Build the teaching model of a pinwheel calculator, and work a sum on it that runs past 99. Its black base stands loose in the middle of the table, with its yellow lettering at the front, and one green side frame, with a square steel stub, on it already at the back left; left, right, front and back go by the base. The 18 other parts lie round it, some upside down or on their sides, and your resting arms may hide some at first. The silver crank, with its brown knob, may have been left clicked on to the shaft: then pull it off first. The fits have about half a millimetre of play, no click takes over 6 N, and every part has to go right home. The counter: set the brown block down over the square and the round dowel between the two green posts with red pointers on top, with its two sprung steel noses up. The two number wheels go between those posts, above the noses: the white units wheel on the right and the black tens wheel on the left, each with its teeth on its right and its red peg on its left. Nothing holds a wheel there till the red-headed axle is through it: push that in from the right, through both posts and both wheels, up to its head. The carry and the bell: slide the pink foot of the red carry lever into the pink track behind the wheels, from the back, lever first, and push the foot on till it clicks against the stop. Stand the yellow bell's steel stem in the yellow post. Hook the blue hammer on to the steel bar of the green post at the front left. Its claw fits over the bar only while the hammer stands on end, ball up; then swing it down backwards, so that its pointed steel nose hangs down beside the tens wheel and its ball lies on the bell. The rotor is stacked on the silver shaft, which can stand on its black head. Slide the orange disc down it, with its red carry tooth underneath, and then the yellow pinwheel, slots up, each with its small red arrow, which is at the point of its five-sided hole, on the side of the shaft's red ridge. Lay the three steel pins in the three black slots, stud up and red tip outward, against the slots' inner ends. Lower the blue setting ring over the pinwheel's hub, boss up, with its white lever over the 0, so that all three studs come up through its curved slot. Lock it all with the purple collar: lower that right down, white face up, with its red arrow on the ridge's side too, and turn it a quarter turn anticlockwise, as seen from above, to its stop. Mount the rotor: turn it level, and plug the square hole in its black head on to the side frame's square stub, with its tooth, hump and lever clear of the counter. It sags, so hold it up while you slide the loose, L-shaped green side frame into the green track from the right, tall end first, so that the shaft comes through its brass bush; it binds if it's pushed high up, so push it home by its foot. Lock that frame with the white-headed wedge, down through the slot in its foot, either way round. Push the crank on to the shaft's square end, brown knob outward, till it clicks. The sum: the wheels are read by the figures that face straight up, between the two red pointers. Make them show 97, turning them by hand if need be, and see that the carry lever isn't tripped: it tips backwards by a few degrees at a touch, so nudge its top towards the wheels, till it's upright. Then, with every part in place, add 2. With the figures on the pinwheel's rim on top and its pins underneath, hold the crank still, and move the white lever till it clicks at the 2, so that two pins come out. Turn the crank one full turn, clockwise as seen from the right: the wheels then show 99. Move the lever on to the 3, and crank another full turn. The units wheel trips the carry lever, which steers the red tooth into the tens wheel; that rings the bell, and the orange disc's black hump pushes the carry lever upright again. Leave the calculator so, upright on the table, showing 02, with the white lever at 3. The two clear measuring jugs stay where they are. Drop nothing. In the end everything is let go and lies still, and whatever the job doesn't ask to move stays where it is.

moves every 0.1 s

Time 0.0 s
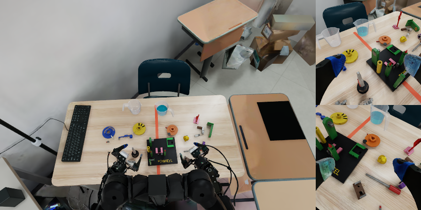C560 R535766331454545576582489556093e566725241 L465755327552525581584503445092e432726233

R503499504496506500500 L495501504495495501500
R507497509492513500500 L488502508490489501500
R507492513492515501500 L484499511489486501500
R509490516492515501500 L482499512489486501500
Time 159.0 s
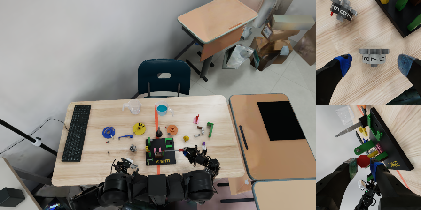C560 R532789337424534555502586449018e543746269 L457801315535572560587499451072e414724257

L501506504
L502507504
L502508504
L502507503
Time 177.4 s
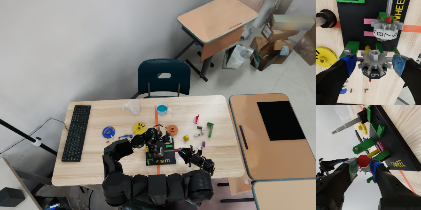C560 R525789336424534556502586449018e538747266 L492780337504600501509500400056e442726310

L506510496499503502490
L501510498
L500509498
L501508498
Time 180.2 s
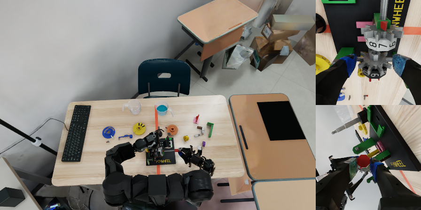C560 R525789336424534556502586449018e538747266 L492789334503600500507500400056e443730307

L500503498
L499502499
hold
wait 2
L500502498
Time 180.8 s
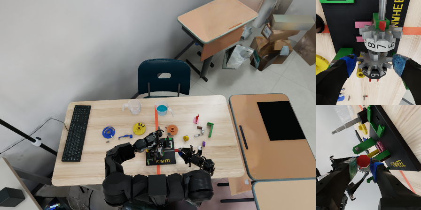C560 R525789336424534556502586449018e538747266 L492789334503600500506500400056e443730307

L501504496
L502505495
L502506495
L501504496
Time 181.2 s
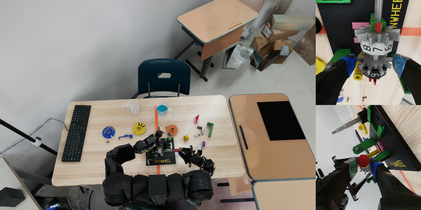C560 R525789336424534556502586449018e538747266 L492791332503600500507500400056e443731306

L501502498
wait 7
R501500500501500499490
R502500501
R500499501
R499500500
R498500500
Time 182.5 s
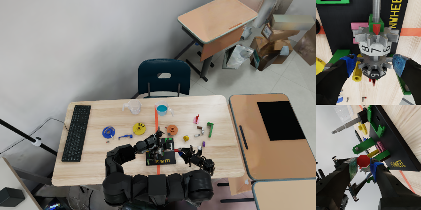C560 R525789337425535556502586449018e538747266 L492791332503600500506500400056e444731306

R497500501
R496500501
R496500500
R496500500
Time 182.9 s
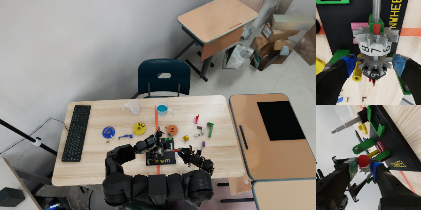C560 R524789336425535556502586449018e537747266 L492791332503600500506500400056e444731306

R496499500
R496499500
R496499500
R496500500
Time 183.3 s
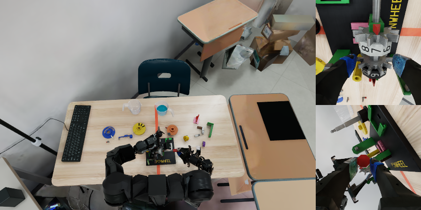C560 R523789336425535556502586450018e536747266 L492791332503600500506500400056e444731306

R495500500
R494500500
R492500500
R492499500
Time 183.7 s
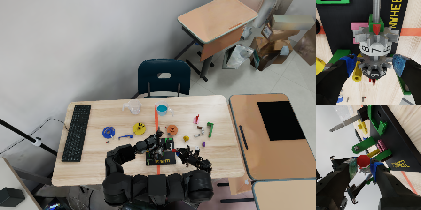C560 R521789336425535556502586450018e535747265 L492791332503600500506500400056e444731306

R492499499e499499494
R491500499e500499494
R491500499
R494500499
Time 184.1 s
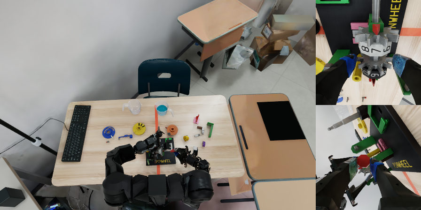C560 R519789336425535557502586450018e535746264 L492791332503600500506500400056e444731306

R496500499
R497500499
R497500499
R497500499
R497500499
R498500499
R498500499
R498500499
R498500499
R500500499500500500490
R501500500
R502500501500501500490
R503500500
R501500500
R500500501
R499499501
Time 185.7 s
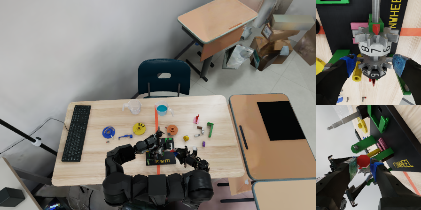C560 R518789336425535557502586450018e534746263 L492791332503600500506500400056e444731306

R498500500
R498500501
R498500501
R498500500
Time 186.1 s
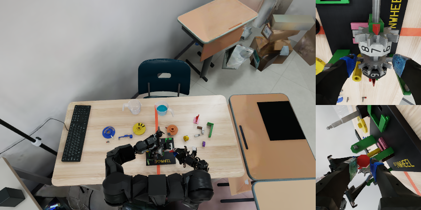C560 R517789336426535557502586449018e534746263 L492791332503600500506500400056e444731306

R497500500
R497500500
R497500500
R497500500
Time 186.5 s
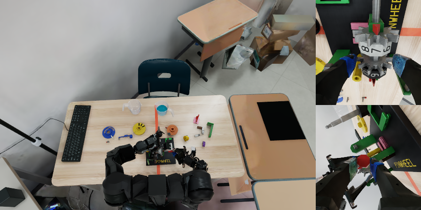C560 R516789336426535557502586450018e533746262 L492791332503600500506500400056e444731306

R498500500
R498500500
R497500500
R497500500
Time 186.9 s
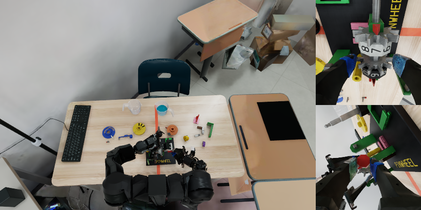C560 R515789336426535557502586449018e532746262 L492791332503600500506500400056e444731306

R497500500
R497501500
R497501500
R497500500e503500497
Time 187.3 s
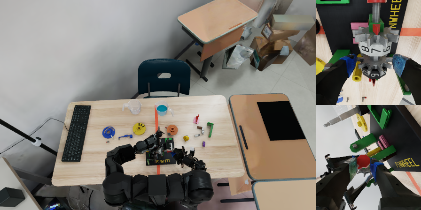C560 R514789336426535557502586449018e532746262 L492791332503600500506500400056e444731306

R496500500e503500497
R496500500
R495500500
R494500500
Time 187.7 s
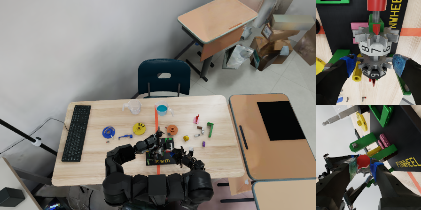C560 R512789336426535557502586450018e532746261 L492791332503600500506500400056e444731306

R493500500
R493500499
R493500500
R496500500
